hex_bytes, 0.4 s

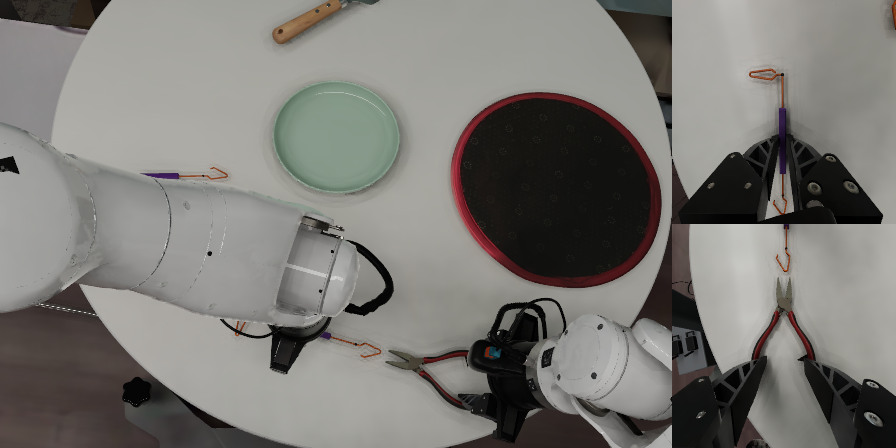R 209 851 126, -32 94 10, 28 0 96, 49. L -7 850 191, 0 100 0, 28 0 96, 7. Camera 865, 4 93 36, 100 -5 0

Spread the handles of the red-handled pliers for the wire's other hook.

84880573680080080099E800800800800800800FFF
